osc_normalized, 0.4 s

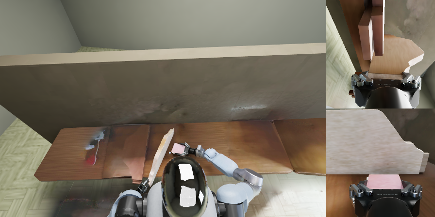R 492 -51 33, 38 85 -37, 91 -41 -2, 91. L 241 170 43, 69 -72 2, 1 4 100, 87. Camera -85 52 1346, 62 0 -79, -3 -100 -2

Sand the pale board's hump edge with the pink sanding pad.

[-0.009, 0.012, -0.075, -0.010, -0.033, -0.001, 0.03, 0.000, 0.000, 0.000, 0.000, 0.000, 0.000, 0.11]
